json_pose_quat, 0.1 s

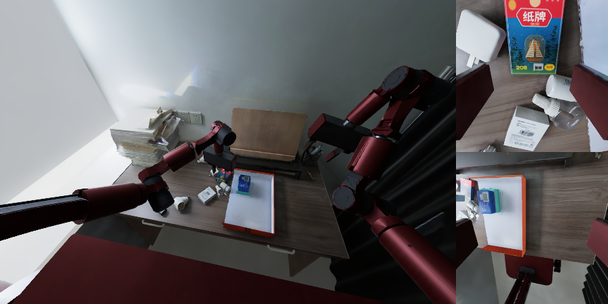R 573 -238 310, 11 25 -96, -1 -97 -26, 92. L 617 149 66, 1 0 -100, -29 -96 0, 65. Base. Head 10 42. Camera 94 11 704, 73 13 -67, 18 -98 0
{"right": {"position": [0.573, -0.238, 0.310], "rotation": [0.129, -0.990, 0.010, -0.055], "gripper": 0.092}, "left": {"position": [0.617, 0.149, 0.066], "rotation": [0.001, -0.989, 0.149, -0.003], "gripper": 0.065}, "base": [0.000, 0.000, 0.000], "head": [0.176, 0.731]}

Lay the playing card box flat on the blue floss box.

{"right": {"rotation": [0.129, -0.990, 0.010, -0.056]}, "left": {"position": [0.618, 0.148, 0.054], "rotation": [0.000, -0.989, 0.148, -0.003], "gripper": 0.064}}
